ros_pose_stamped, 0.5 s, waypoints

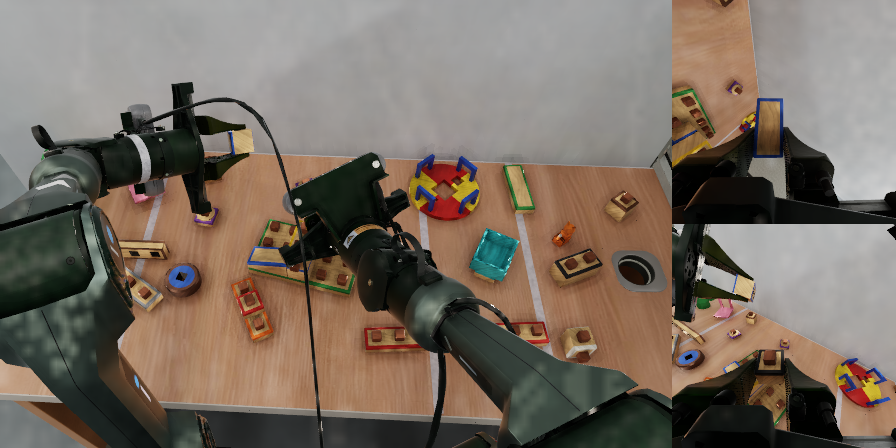R 313 7 151, 75 39 -53, 51 -85 11, 31. L 402 138 177, 65 -64 -41, 61 12 78, 31. Camera -112 -31 712, 58 3 -81, 6 -100 0
right_pose: {position: {x: 0.3125, y: 0.0072, z: 0.1508}, orientation: {x: -0.836, y: -0.261, z: -0.476, w: 0.083}}
right_gripper: {position: 0.0309}
left_pose: {position: {x: 0.4023, y: 0.1385, z: 0.1770}, orientation: {x: 0.661, y: 0.518, z: 0.069, w: 0.539}}
left_gripper: {position: 0.0310}

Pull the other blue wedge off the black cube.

right_pose: {position: {x: 0.3311, y: -0.0131, z: 0.1649}, orientation: {x: -0.832, y: -0.056, z: -0.538, w: 0.123}}
right_gripper: {position: 0.0000}
left_pose: {position: {x: 0.4021, y: 0.1385, z: 0.1769}, orientation: {x: 0.661, y: 0.517, z: 0.069, w: 0.539}}
left_gripper: {position: 0.0000}
